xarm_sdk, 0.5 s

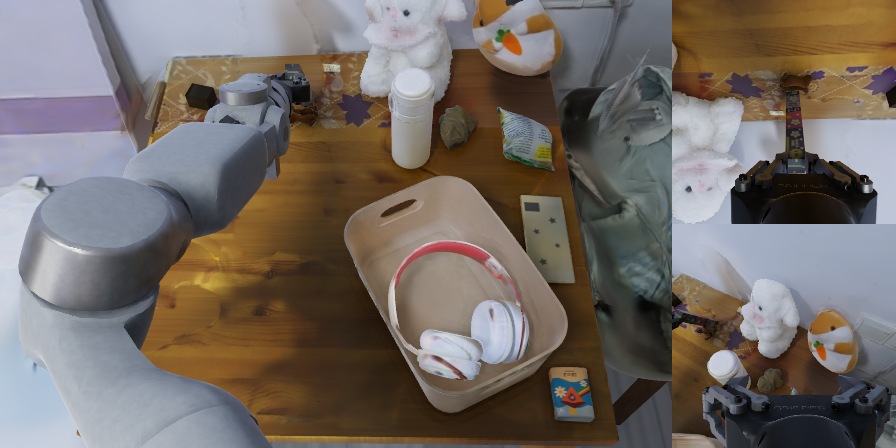R 665 -216 333, 56 9 -83, 16 -99 -1, 102. L 829 99 141, 78 -33 -53, 39 92 0, 20. Camera 65 199 878, 53 -10 -84, -29 -95 -8
right.set_servo_cartesian([665.1, -215.8, 332.6, -179.5, -34.4, 8.8])
right.set_gripper_position(850)
left.set_servo_cartesian([829.3, 99.2, 141.2, -179.7, 57.7, 157.3])
left.set_gripper_position(165)

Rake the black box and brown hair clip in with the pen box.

left.set_servo_cartesian([784.9, 120.1, 139.1, -180.1, 56.5, 156.9])
left.set_gripper_position(107)
